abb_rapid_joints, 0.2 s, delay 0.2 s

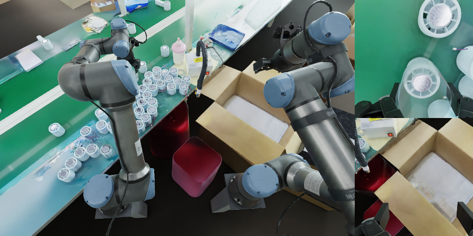R joints -73 -55 -112 -77 83 15, 375 -363 405, 45 0 -90, 0 -100 0, 87. L joints -84 -128 -74 -68 90 25, 733 257 87, 0 0 -100, -34 -94 0, 64. Camera -144 19 954, 51 -3 -86, -6 -100 0
T_ROB_R: MoveAbsJ [-72.9,-55.0,-112.4,-77.1,82.6,14.7], vmax, fine, tool0;
T_ROB_R: g_MoveTo 87.3;
T_ROB_L: MoveAbsJ [-83.5,-128.1,-74.0,-67.9,90.2,25.5], vmax, fine, tool0;
T_ROB_L: g_MoveTo 63.6;

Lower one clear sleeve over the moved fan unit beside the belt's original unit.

T_ROB_L: MoveAbsJ [-83.4,-128.9,-74.9,-66.3,90.2,25.5], vmax, fine, tool0;
T_ROB_L: g_MoveTo 45.3;
